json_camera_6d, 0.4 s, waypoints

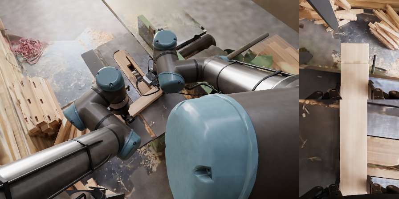R 52 -52 841, 1 44 90, -66 -67 33, 48. L -111 77 782, 1 44 90, -66 -67 33, 48. Camera 755, -1 -44 -90
{"right": {"position": [0.052, -0.052, 0.841], "rotation": [-0.752, 0.597, -0.280, -0.659, -0.673, 0.335], "gripper": 0.048}, "left": {"position": [-0.111, 0.077, 0.782], "rotation": [-0.749, 0.597, -0.288, -0.663, -0.670, 0.335], "gripper": 0.048}}

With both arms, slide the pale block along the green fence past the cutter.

{"right": {"position": [0.014, -0.101, 0.867], "rotation": [-0.835, 0.495, -0.240, -0.550, -0.747, 0.373], "gripper": 0.007}, "left": {"position": [-0.167, 0.007, 0.817], "rotation": [-0.832, 0.500, -0.241, -0.555, -0.743, 0.374], "gripper": 0.008}}
